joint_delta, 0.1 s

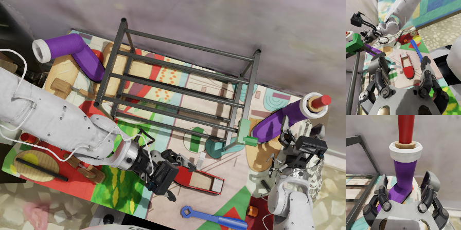R joints -90 -60 76 -82 -58 4 -24, 498 -321 139, 100 6 2, 6 -100 -3, 94. L joints -16 -62 59 -115 40 7 31, 222 -33 215, -13 -92 -38, -94 23 -24, 85. Camera 221 -5 960, 21 7 -98, 30 -95 0

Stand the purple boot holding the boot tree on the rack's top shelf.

R503499500501500500500499 L500500500500500500500501
